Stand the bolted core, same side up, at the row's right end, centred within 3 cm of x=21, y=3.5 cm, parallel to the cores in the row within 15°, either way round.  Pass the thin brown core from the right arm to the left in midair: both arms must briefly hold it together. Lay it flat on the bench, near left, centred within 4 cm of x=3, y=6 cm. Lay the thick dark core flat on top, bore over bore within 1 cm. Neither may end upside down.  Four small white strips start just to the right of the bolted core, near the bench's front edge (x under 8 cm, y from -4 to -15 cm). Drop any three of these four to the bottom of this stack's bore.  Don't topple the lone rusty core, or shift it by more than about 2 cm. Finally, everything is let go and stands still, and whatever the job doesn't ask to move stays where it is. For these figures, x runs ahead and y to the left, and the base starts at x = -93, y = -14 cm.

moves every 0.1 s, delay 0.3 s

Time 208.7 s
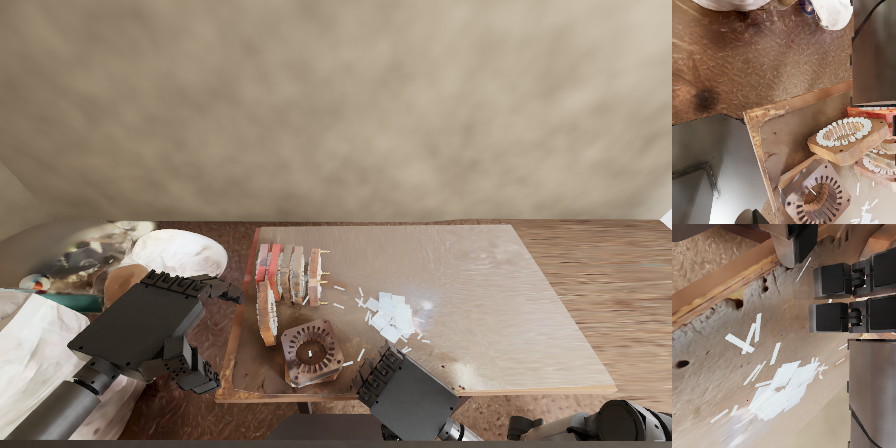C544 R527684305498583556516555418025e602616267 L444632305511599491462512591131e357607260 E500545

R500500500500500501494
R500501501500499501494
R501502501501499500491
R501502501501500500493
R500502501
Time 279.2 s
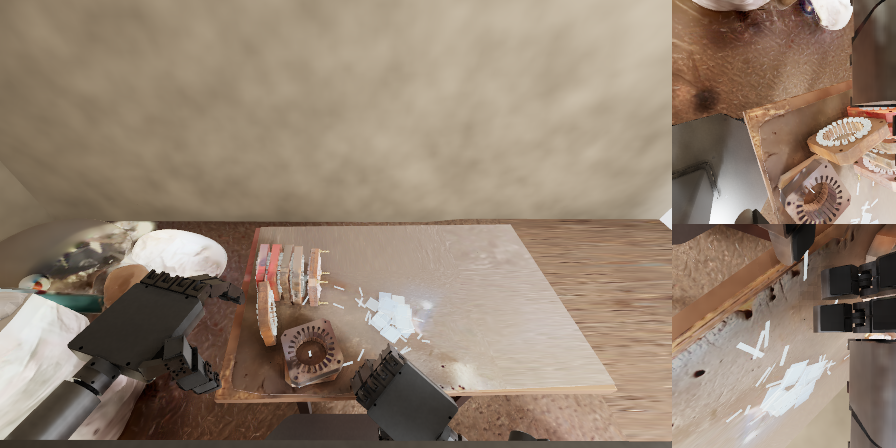C544 R527685304502583556510555417029e607621254 L444632305511599491462512591131e357607260 E500545

R500496504
R500497504
R500498502
hold
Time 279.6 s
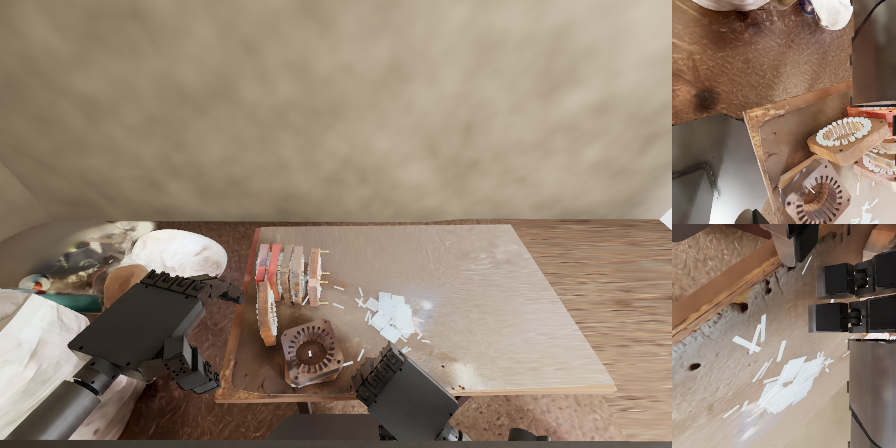C544 R527684305502583556510555417025e609621255 L444632305511599491462512591131e357607260 E500545

hold
hold
R501501501500500500494
R501502501500500500494
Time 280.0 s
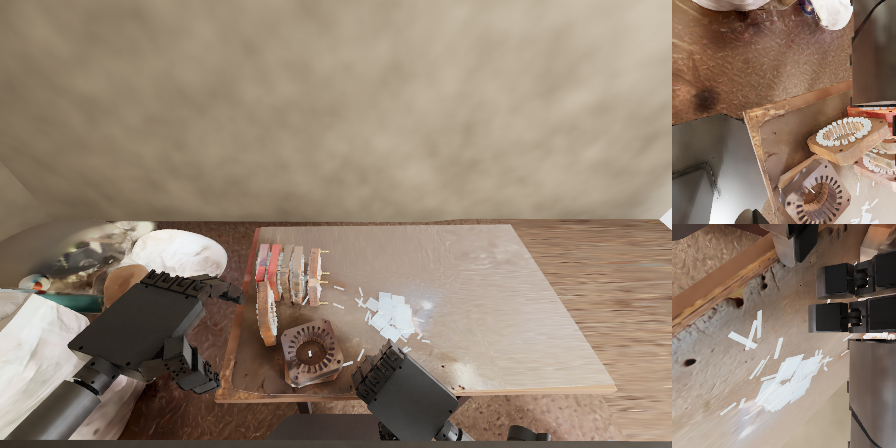C544 R527683306502583556510555417025e609621256 L444632305511599491462512591131e357607260 E500545

R501501501
hold
hold
hold
hold
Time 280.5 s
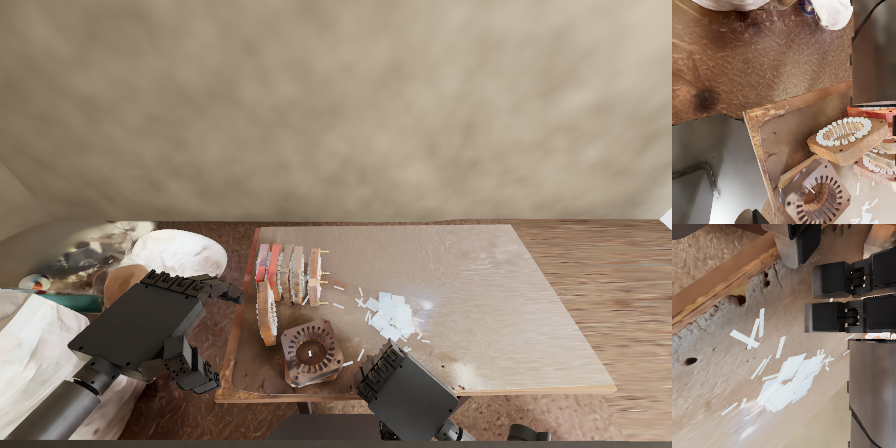C544 R528684306502583556510555417020e609621256 L444632305511599491462512591131e357607260 E500545

R500500500500500500491
R499500500500500500491
hold
hold
hold
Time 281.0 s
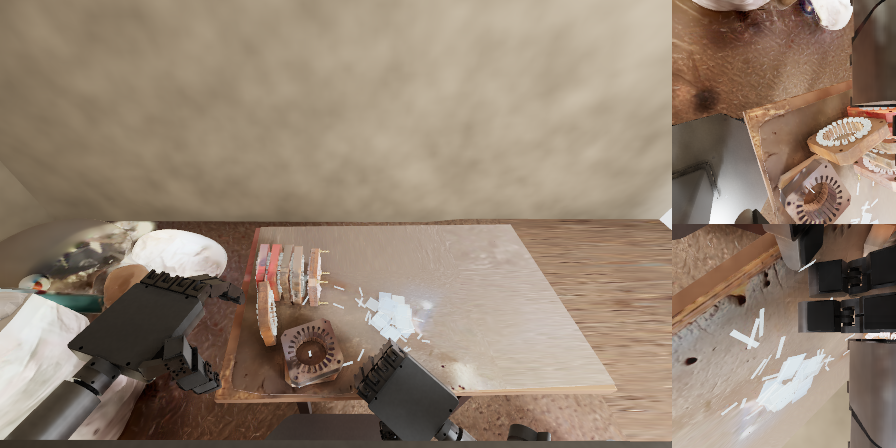C544 R528684306502583556510555417011e609621256 L444632305511599491462512591131e357607260 E500545

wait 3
R500497500
R500494500
R501496500
R501499501
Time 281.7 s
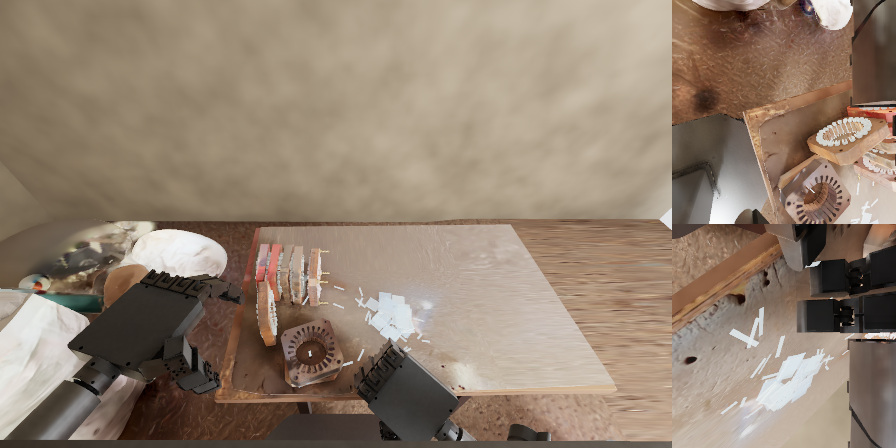C544 R528683306502583556510556417010e610621256 L444632305511599491462512591131e357607260 E500545

hold
hold
hold
R500496500499501500500
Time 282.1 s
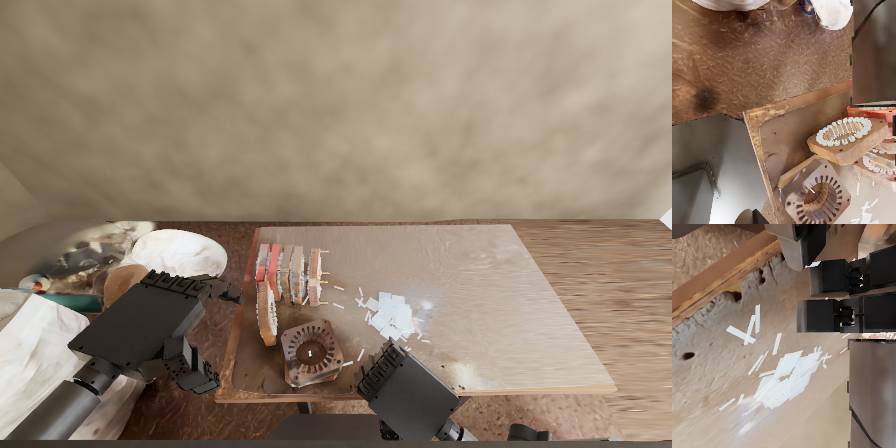C544 R528682306502583556510556417010e612620257 L444632305511599491462512591131e357607260 E500545

R500491501497501500500
R500485502493503499500
R500480504490504498500
R500476505488505498500
R501475505487505498500
R500476505487505499500
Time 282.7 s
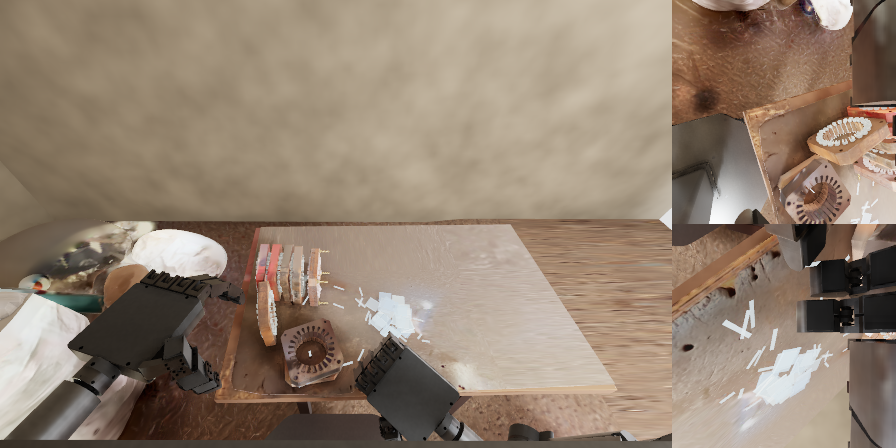C544 R528678307505587550509549413010e617618259 L444632305511599491462512591131e357607261 E500545

R500478506488505499500
R500487503493503500500
R500496501
hold
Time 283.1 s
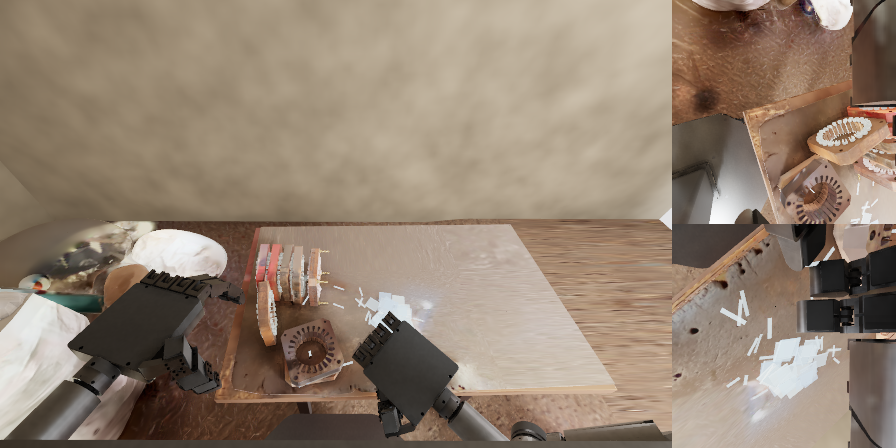C544 R528668309511594532503532405010e626614261 L444632305511599491462512591131e357607261 E500545

hold
R496501501e497501501
R486502505500498501500e490502504
R472504510499496503500e480503508
R461504515498495504500e470503511
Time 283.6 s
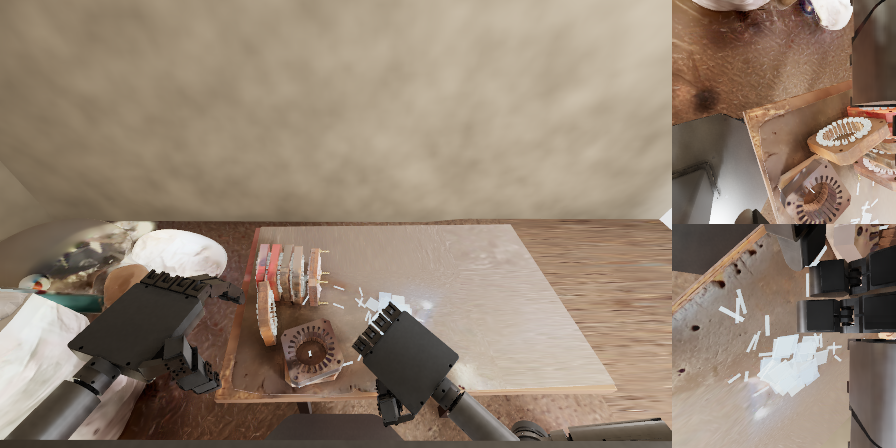C544 R528666310511595529501529404010e626614261 L444632305511599491462512591131e357607261 E500545

R453504518496495504500e463502512
R450503521495496504500e458500512
R451501521493497504500e456498511
R454500518492498504500e457495509
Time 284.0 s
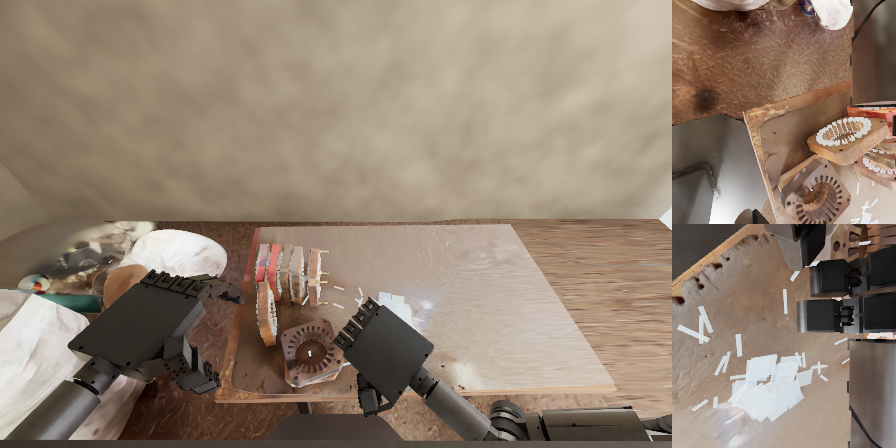C544 R515668315506597525506525403010e618615264 L444632305511599491462512591131e357607260 E500545

R460499516492500504500e460493507
R466498512492500503500e465493504
R475497508494500502500e474494502
R486498505496501501500e484496501
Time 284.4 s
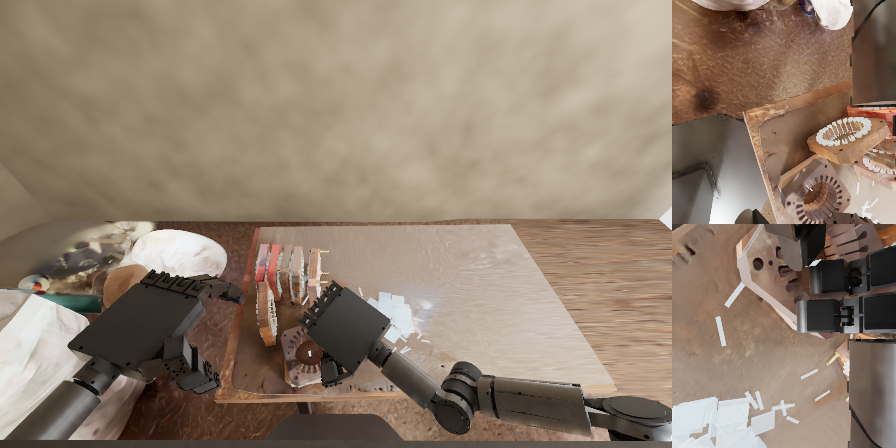C544 R496670323499599514508514401010e601614269 L444632305511599491462512591131e357607260 E500545

R494499502e494498500
hold
hold
hold
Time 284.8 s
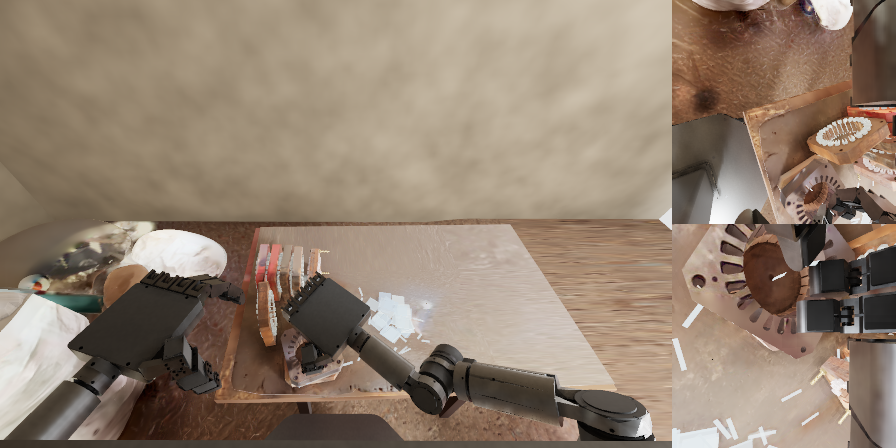C544 R487669326496600506507507400010e591611270 L444632305511599491462512591131e357607260 E500545

hold
R501500500501500500524
R501500500501500500524
R500501499500500499508
hold
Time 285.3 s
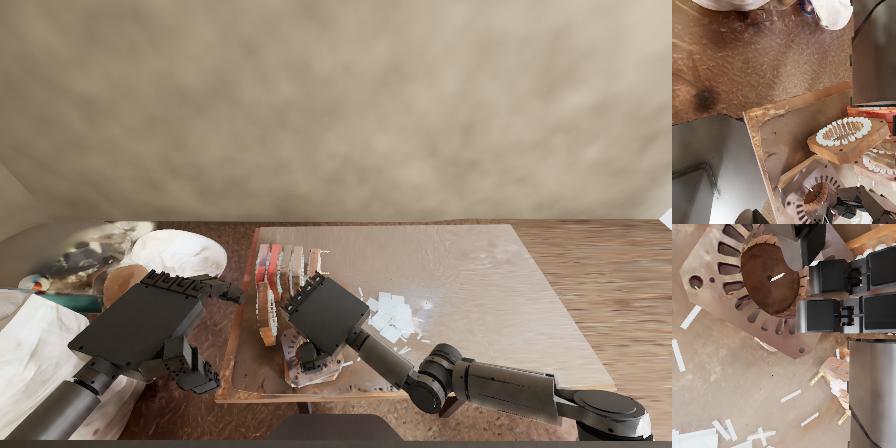C544 R487669326496600506507507400018e591611270 L444632305511599491462512591131e357607260 E500545

R503498500500500500506
R506496500500500500506
R511493501500500500512
R516490500500500500509
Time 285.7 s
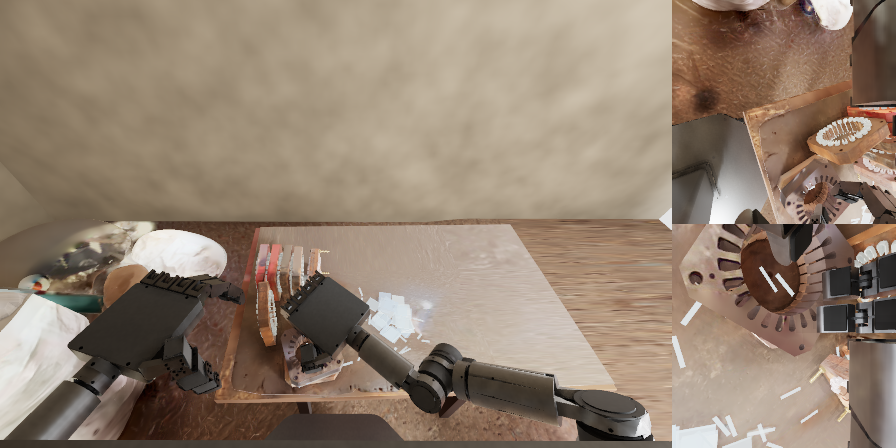C544 R487669326497600507507507401037e592611270 L444632305511599491462512591131e357607260 E500545

R518488500
R519487500
R511493500
R504499500
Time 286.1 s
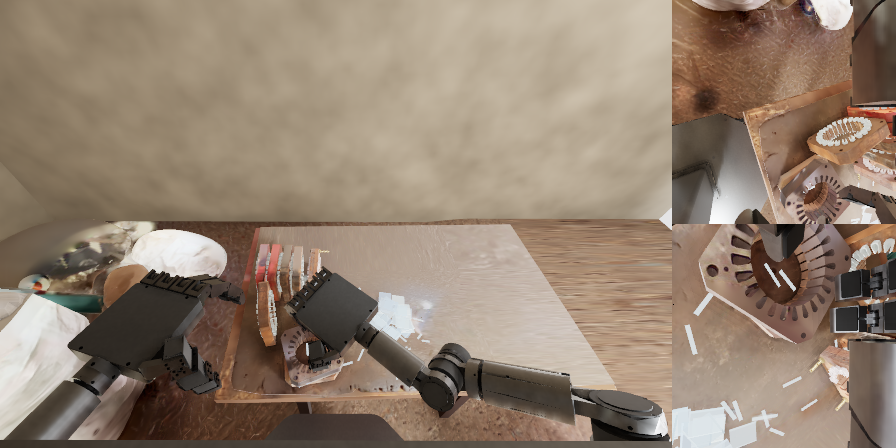C544 R492665326496600507507508401052e598612270 L444632305511599491462512591131e357607260 E500545

hold
hold
R499499500e500499501
R497495500501501501500e498499501
